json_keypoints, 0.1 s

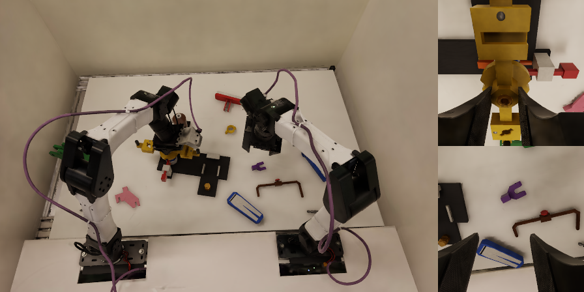R 281 -166 146, 32 -6 -94, -21 -98 -1, 63. L 325 140 97, -6 -25 -97, -98 21 0, 30. Camera -169 -24 945, 51 -1 -86, -4 -100 -1
{"right": {"points": [242.0, -158.7, 259.7, 289.4, -125.6, 146.7, 272.4, -206.8, 146.2]}, "left": {"points": [332.2, 170.4, 212.6, 300.9, 145.1, 96.8, 349.8, 134.6, 96.7]}}

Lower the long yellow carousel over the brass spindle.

{"right": {"points": [241.9, -158.7, 259.9, 289.5, -125.4, 146.9, 272.4, -207.0, 146.4]}, "left": {"points": [332.0, 169.3, 198.5, 306.3, 142.9, 82.9, 340.9, 135.2, 82.4]}}
